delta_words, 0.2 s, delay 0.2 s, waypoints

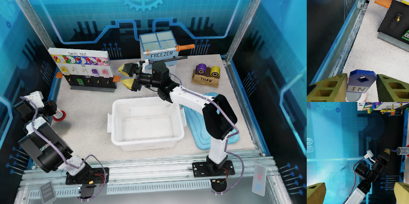R -140 643 541, -98 2 21, 2 100 0, 73. L -543 815 494, -19 54 82, 93 -17 32, 32. Camera 945, 0 85 53, 100 0 0

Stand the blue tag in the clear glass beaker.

R left 1 tipaway 0 open 1 L right 1 down 1 tipright 1 close 10
